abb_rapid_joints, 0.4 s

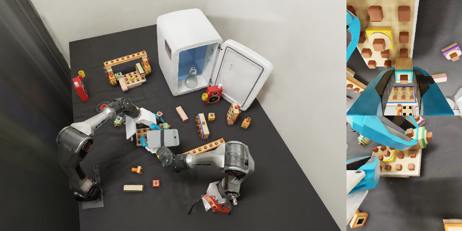R joints 60 94 -45 -88 35 -75, 249 80 60, 67 43 -61, 20 -89 -40, 0. L joints 44 105 -72 -32 48 28, 319 -14 62, 6 -50 -87, 99 12 0, 29. Camera -191 -45 1030, 51 -3 -86, -3 -100 1
T_ROB_R: MoveAbsJ [59.9,93.9,-45.4,-88.4,34.6,-74.5], vmax, fine, tool0;
T_ROB_R: g_MoveTo 0.0;
T_ROB_L: MoveAbsJ [44.0,104.6,-71.9,-32.5,48.4,27.6], vmax, fine, tool0;
T_ROB_L: g_MoveTo 28.9;

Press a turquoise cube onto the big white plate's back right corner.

T_ROB_R: MoveAbsJ [59.9,92.9,-45.8,-87.6,34.8,-75.6], vmax, fine, tool0;
T_ROB_L: MoveAbsJ [44.0,104.3,-71.9,-32.8,47.6,27.8], vmax, fine, tool0;
T_ROB_L: g_MoveTo 40.6;
